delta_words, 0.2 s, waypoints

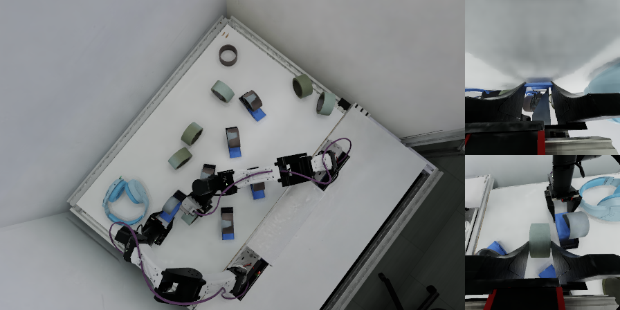R -151 1078 -154, -58 38 -72, -75 10 66, 48. L -285 1172 -195, 20 94 28, -82 1 57, 54. Camera 1184, 1 100 7, 100 -1 0

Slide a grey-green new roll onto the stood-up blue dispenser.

R left 17 up 21 near 9 tipnear 2 ccw 6 tipleft 8 close 18 L right 0 close 24
